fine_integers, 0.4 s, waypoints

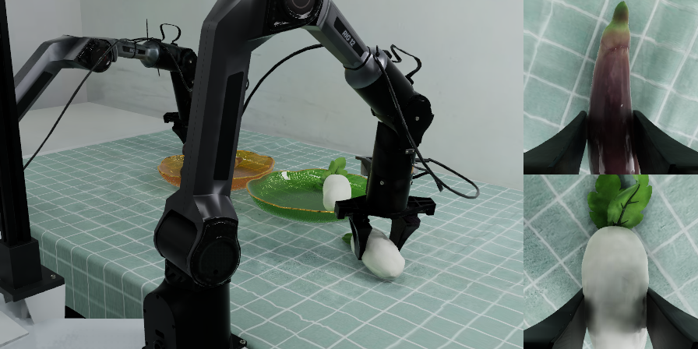R 326 -318 29, 9 18 -98, 82 -57 -3, 47. L 554 355 28, 26 9 -96, 37 -93 2, 39. Camera -415 -796 403, 69 66 -29, 69 -72 0
32626,-31763,2905,-26720,-13944,-2480,4705,55386,35547,2775,-30175,-5899,-4344,3925

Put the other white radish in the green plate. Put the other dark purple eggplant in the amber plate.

32671,-31584,4743,-26741,-13912,-2476,292,55156,35245,4497,-30190,-5812,-4368,0
